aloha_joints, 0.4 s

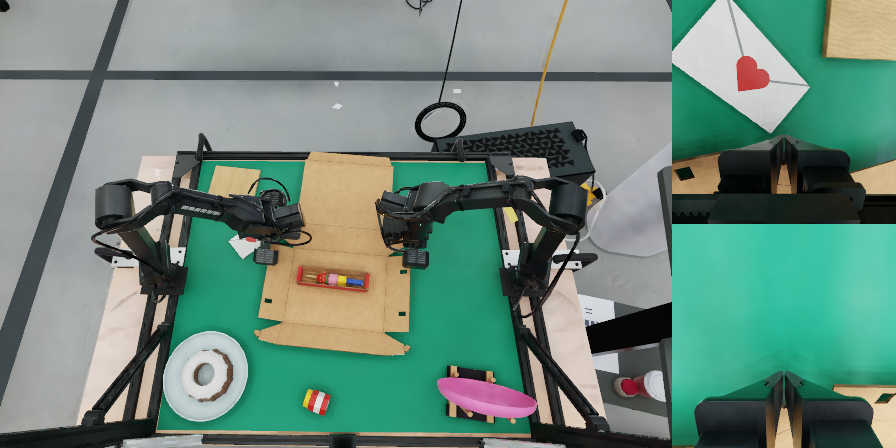R joints -19 103 61 -49 0 -14, 96 -182 31, 0 -1 -100, -100 8 0, 0. L joints 15 98 52 -36 -21 21, 134 189 31, 37 -3 -93, 93 -8 37, 0. Camera -284 9 1012, 40 1 -91, 1 -100 -1
[0.261, 1.710, 0.901, -0.624, -0.362, 0.365, 0.00, -0.326, 1.798, 1.063, -0.848, 0.002, -0.244, 0.00]

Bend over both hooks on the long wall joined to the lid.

[0.250, 1.730, 0.933, -0.640, -0.365, 0.351, 0.00, -0.315, 1.821, 1.101, -0.867, 0.003, -0.226, 0.00]
